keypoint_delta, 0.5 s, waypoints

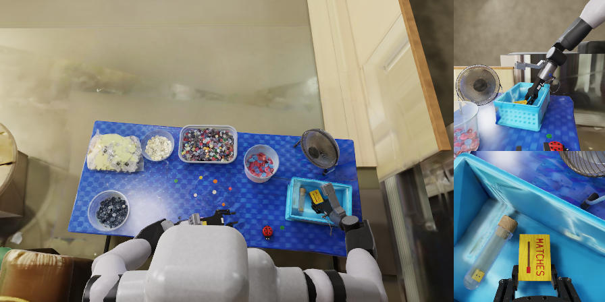R 426 1386 263, -19 84 51, 94 0 35, 42. L 39 1270 177, 98 9 19, 19 0 -98, 31. Camera 1419, 1 94 34, 100 -1 0

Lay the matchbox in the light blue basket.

R500505500538499515460499486 L500500500500500500500500500
